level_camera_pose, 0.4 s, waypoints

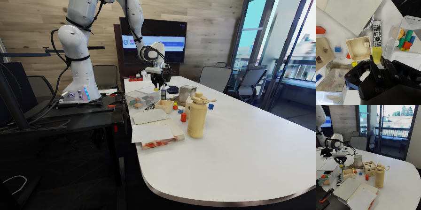R -2 266 988, -4 100 3, -84 -5 54, 29. Camera 448, 0 39 92, 100 0 0
R500566497496600503416495554029

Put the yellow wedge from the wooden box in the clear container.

R456566507509599511418501558000
